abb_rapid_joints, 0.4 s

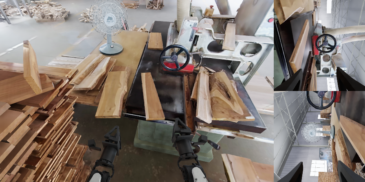R joints 22 -3 10 118 -88 6 -2, 513 -134 172, 100 7 6, 6 1 -100, 52. L joints -24 12 -9 -117 97 0 -2, 495 148 136, 97 -23 -2, 1 -1 100, 51. Torso joints -164. Base. Head 0 44. Camera 158 58 724, 72 -1 -69, -1 -100 0
T_ROB_R: MoveAbsJ [22.0,-2.6,10.1,117.9,-88.4,5.8,-2.1], vmax, fine, tool0;
T_ROB_R: g_MoveTo 52.1;
T_ROB_L: MoveAbsJ [-23.9,12.1,-9.0,-117.4,96.8,0.0,-2.2], vmax, fine, tool0;
T_ROB_L: g_MoveTo 51.2;
Set_torso [-164.0];
Set_base [0.0,0.0,0.0];
Set_head [-0.1,43.7];

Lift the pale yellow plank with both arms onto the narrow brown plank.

T_ROB_R: MoveAbsJ [19.8,-2.3,14.1,114.2,-87.3,7.3,-1.0], vmax, fine, tool0;
T_ROB_R: g_MoveTo 52.0;
T_ROB_L: MoveAbsJ [-22.6,12.1,-7.4,-114.6,97.8,0.0,-1.0], vmax, fine, tool0;
T_ROB_L: g_MoveTo 52.6;
